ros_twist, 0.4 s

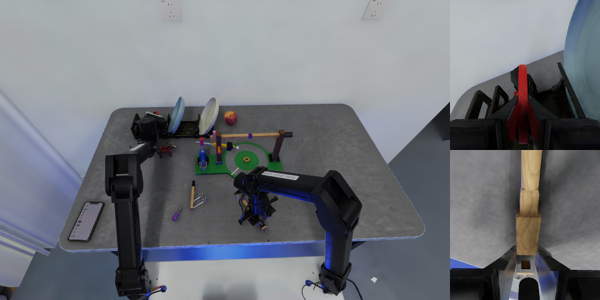R 204 -102 14, -22 -12 -97, 50 -86 -1, 20. L 681 350 95, 94 14 -31, -1 -90 -43, 10. Camera -106 49 832, 63 -3 -78, -4 -100 1

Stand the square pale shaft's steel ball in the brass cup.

right_twist: {linear: {x: 0.013, y: 0.001, z: 0.077}, angular: {x: 0.21, y: -0.16, z: 0.10}}
right_gripper: {position: 0.000}
left_twist: {linear: {x: -0.067, y: -0.018, z: 0.091}, angular: {x: 0.00, y: 0.01, z: 0.00}}
left_gripper: {position: 0.000}
